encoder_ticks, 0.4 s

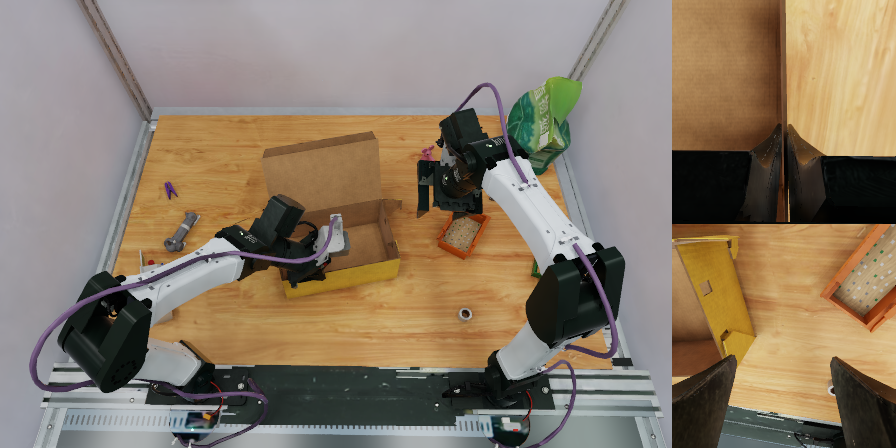R joints 17 94 87 -62 -3 18, 322 -183 165, 31 15 -94, 2 -99 -16, 77. L joints -38 80 47 -22 30 31, 212 56 90, 9 -70 -70, -98 -18 5, 3. Camera -162 10 956, 50 2 -87, 1 -100 -1
2242,3113,3035,1340,2011,2256,77,1618,2955,2585,1796,2386,2404,3

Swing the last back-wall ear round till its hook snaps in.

2207,3077,2939,1527,1879,2039,87,1618,2955,2585,1796,2385,2404,0
